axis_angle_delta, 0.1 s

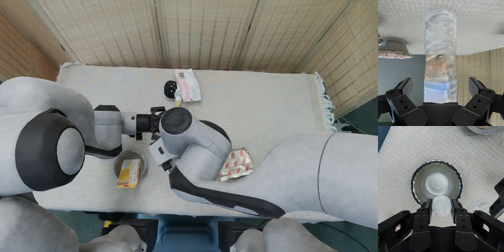R 317 36 160, 1 -1 -100, 84 54 0, 28. L 464 73 118, 13 -96 -25, 99 13 -1, 85. Camera 143 7 875, 38 1 -92, 3 -100 1

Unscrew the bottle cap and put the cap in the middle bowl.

right position: -0.2 0.0 -2.7; rotation: 0.53 0.84 -0.12 0.6; gripper: 0.0
left position: -0.3 1.8 0.5; rotation: 0.74 0.02 -0.68 0.2; gripper: 8.5
